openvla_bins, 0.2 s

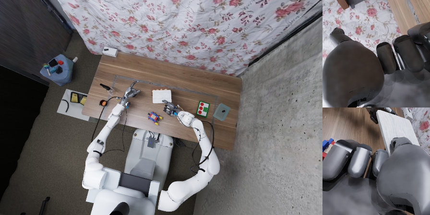R 13 -54 1093, -81 -57 15, 2 -29 -96, 4, tips -22 -163 229, -21 -173 228, 0 -139 141, 17 -145 132, 34 -150 121. L -189 -174 1208, 98 -21 -6, -14 -81 57, 97, tips -55 117 234, -58 232 229, -8 139 139, 10 147 132, 30 150 125. Camera 1305, 0 -20 -98

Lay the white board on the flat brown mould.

122 118 135 128 133 124 0 128 128 128 128 128 128 128 128 128 128 128 128 128 128 128 128 128 128 128 128 128 255 128 128 128 128 128 128 128 128 128 128 128 128 128 128 128
